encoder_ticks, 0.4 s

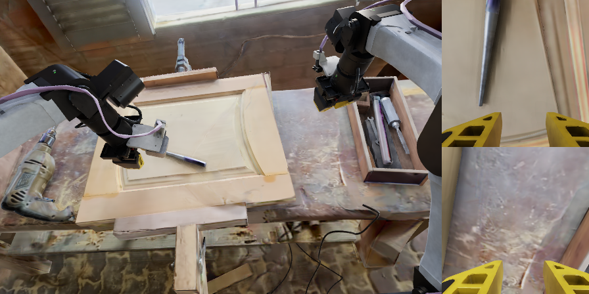R joints 9 121 114 -72 -3 -3, 445 -355 151, 18 7 -98, 21 -98 -4, 31. L joints -42 124 123 -78 2 60, 338 114 166, 12 -15 -98, -97 20 -15, 34. Camera -47 -112 666, 61 6 -79, -4 -99 -11
2145,3427,3347,1227,2019,2014,31,1567,3464,3450,1166,2070,2726,34

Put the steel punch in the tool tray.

2244,3399,3323,1260,1993,1986,30,1608,3367,3380,1203,2062,2706,34
